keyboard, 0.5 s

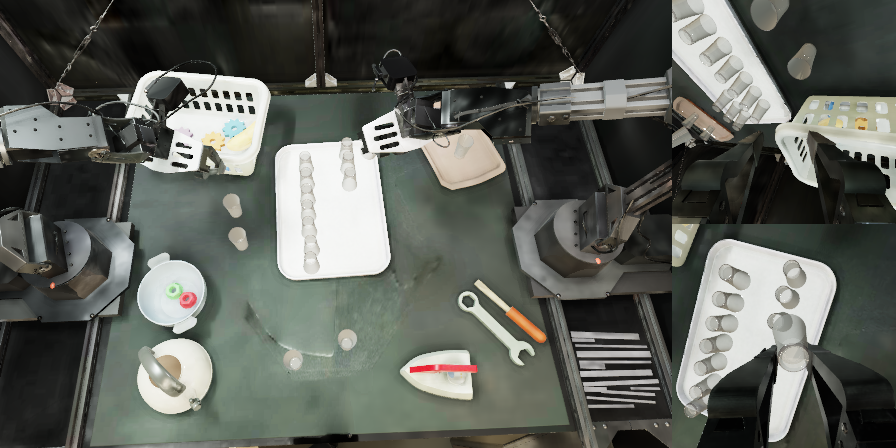R 79 676 458, -36 86 36, 89 20 40, 25. L -220 681 416, 47 82 33, -86 35 37, 51. Camera 842, 0 91 41, 100 0 0

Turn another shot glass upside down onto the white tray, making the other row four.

R> a25 f33 s20 k8 e10 l8 x5 L> d1 f37 s28 i3 e2 j10
